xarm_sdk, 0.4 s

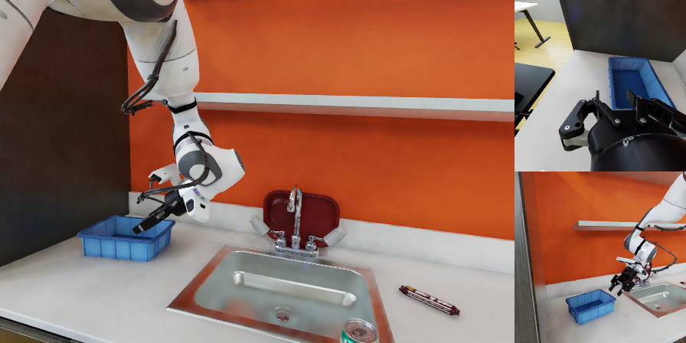R 521 151 121, -14 80 -59, 98 20 4, 65. Camera -88 -352 414, 95 26 -16, 28 -96 5
arm.set_servo_cartesian([520.5, 151.3, 121.5, 175.9, -53.8, 105.0])
arm.set_gripper_position(630)

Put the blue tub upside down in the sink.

arm.set_servo_cartesian([531.8, 154.2, 121.5, 180.7, -55.1, 99.9])
arm.set_gripper_position(633)
